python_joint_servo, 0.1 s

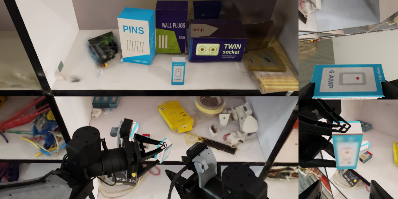R joints 48 58 20 21 1 2, 234 -30 177, 66 69 -28, 72 -70 -2, 53. L joints -26 79 26 44 44 -77, 266 17 189, 33 -94 -12, -7 -15 99, 62. Camera -80 1 728, 70 7 -71, 7 -100 -3
right.servo_j([0.833, 1.004, 0.356, 0.368, 0.024, 0.030])
right.gripper.move(0.053)
left.servo_j([-0.459, 1.373, 0.448, 0.760, 0.764, -1.344])
left.gripper.move(0.062)

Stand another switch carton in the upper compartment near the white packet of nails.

right.servo_j([0.835, 0.997, 0.379, 0.380, 0.017, 0.026])
left.servo_j([-0.464, 1.365, 0.438, 0.794, 0.770, -1.344])
left.gripper.move(0.020)
